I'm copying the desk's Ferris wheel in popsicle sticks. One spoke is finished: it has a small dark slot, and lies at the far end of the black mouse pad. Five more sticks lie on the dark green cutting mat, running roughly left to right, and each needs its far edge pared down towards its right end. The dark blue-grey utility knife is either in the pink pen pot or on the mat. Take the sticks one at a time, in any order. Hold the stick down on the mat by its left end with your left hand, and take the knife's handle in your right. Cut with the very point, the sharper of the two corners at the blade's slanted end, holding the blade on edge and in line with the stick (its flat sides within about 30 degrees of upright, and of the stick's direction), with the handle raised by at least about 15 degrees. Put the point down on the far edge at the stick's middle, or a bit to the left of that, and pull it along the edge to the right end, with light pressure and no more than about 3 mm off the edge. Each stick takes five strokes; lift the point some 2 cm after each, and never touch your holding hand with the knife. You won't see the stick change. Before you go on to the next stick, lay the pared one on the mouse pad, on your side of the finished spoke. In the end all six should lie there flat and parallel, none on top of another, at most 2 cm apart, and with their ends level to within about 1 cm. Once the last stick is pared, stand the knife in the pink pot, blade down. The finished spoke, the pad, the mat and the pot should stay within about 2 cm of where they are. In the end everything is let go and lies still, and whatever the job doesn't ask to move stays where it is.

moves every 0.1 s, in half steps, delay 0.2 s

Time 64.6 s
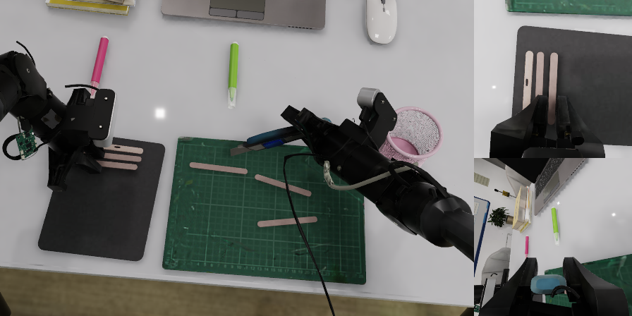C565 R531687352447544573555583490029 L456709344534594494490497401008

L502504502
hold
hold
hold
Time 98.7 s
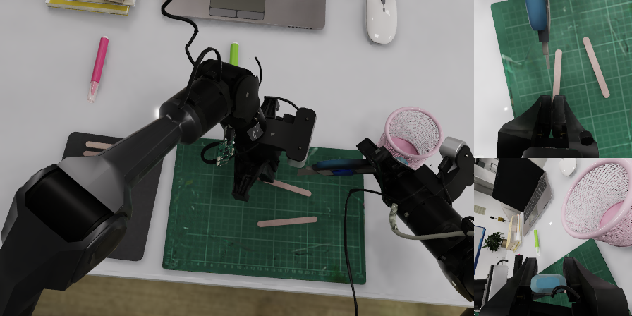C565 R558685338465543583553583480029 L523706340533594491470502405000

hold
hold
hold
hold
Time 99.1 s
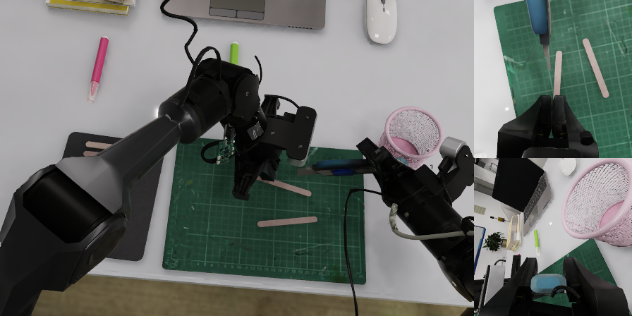C565 R558685338465543583553583480029 L523705340533594492470503405000

hold
R498500502498498500490 L498510498498500500500
R496502502 L498520498496500502500
R492506506 L498526496
R490508508498496498490 L498530496494500504500
R485512513496494498490 L496534496494500504500
R481512517496494498490 L496534496494500504500
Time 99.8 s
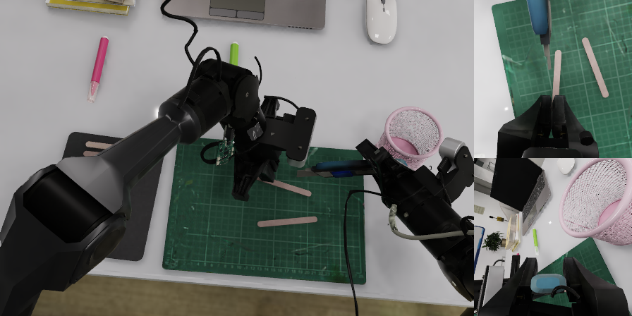C565 R558687338465544583552582478029 L523706339533594491470502405000

R479514517496492498490 L498528498494500504500
R481516515496494498490 L498526498
R485514513496494498490 L494538492492498504500
R487512511 L489550489490498507500
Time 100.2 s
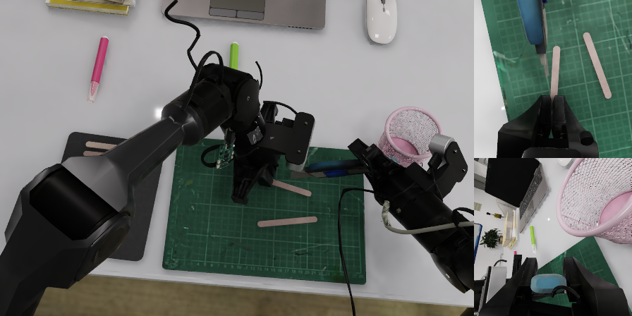C565 R555690339463546580553582478029 L523710339531594489470499405000

R491506510498496500490 L485560485488498509500
R490504508 L481570481485498511500
R490496508 L481568481485498511500
R490494507 L483566481487500511500
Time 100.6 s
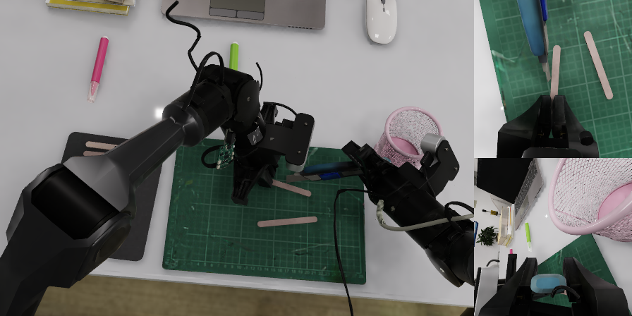C565 R554693340462549578553581476029 L523710339531594489470499405000

R492492506 L483566481487500511500
R494492506 L483566481487500511500
R494490506 L483566481487500511500
R494490506 L483566481487500511500
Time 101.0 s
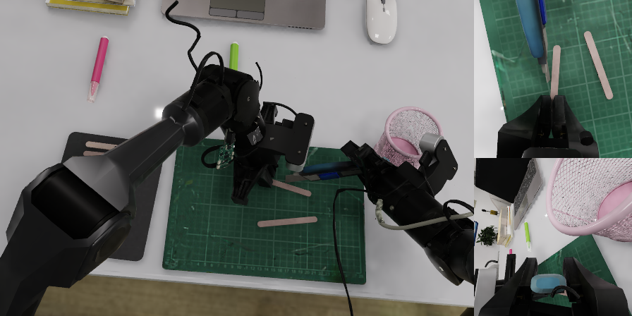C565 R554694340461549578553581475029 L523710339531594489470499405000

R494492504 L483566481487500511500
R496496502 L483566481487500511500
L483566481487500511500
L483566481487500511500
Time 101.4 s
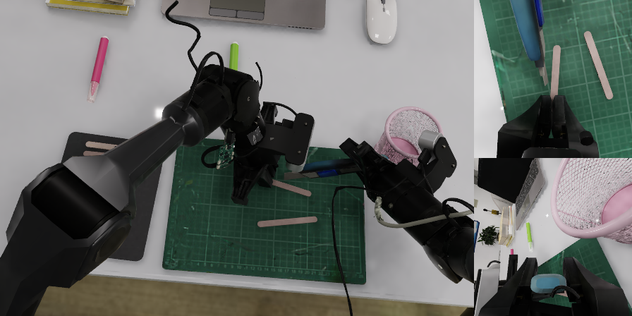C565 R553693341461548578553581476029 L523710339531594489470499405000

L483566481487500511500
L483566481487500511500
L483566481487500511500
R498500502 L483566481487500511500
R494500502500498498490 L483566481487500511500
R494502502 L483566481487500511500
R496502500 L483566481487500511500
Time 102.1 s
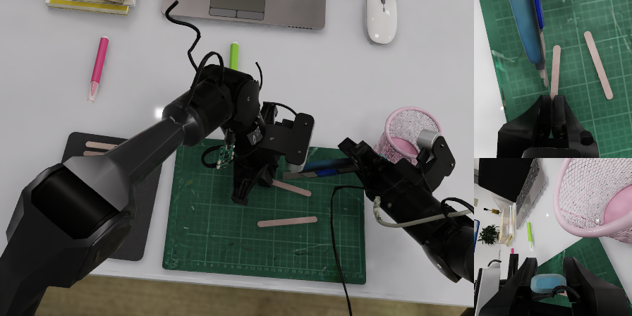C565 R553693341461548578554581477029 L523710339531594489470499405000

R500508500496500500490 L483566481487500511500
R500514502 L481566481487500511500
R502514498 L481566481487500511500
R502514494494500500490 L483566481487500511500
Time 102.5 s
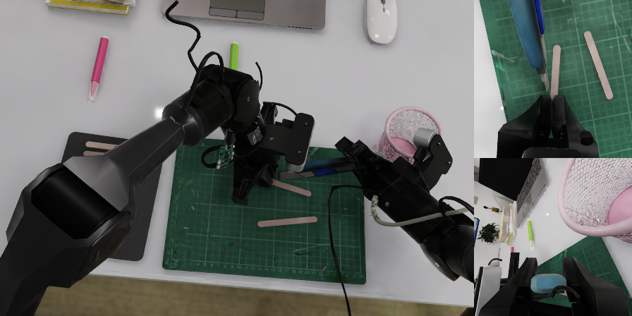C565 R552693342460548578555581478029 L523710339531594489470499405000

R507510488496502500490 L483566481487500511500
R515510481494504500490 L483566481487500511500
R533512472494510500490 L483566481487500511500
R548514465492516500490 L483566481487500511500
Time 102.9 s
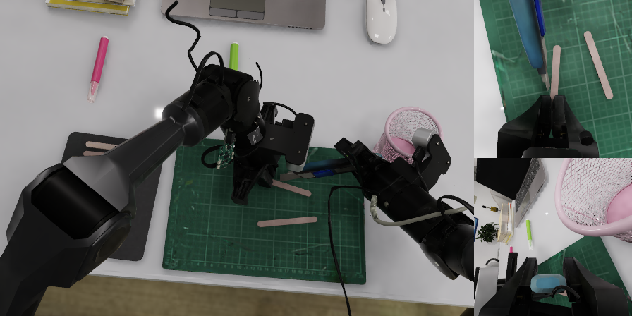C565 R552694342460549577555581477029 L523710339531594489470499405000

R556514461492518500490 L483566481487500511500
R560514461492520500490 L481566481487500511500
R560514463492520500490 L481566481487500511500
R558514463492520500490 L483566481487500511500
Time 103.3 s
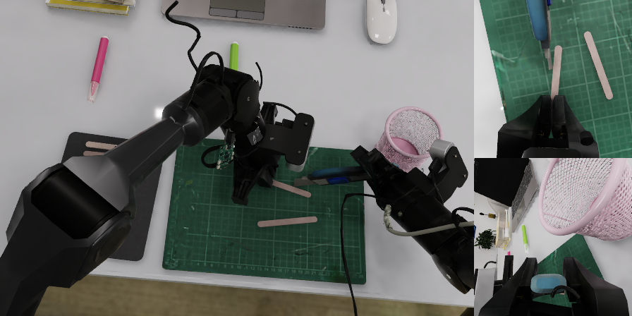C565 R558694338465550579552580472029 L523710339531594489470499405000

R543492470500514500490 L483566481487500511500
R525472475508510498490 L481566481487500511500
R490454493514498499490 L481566481487500511500
R462450506516488499490 L481566481487500511500
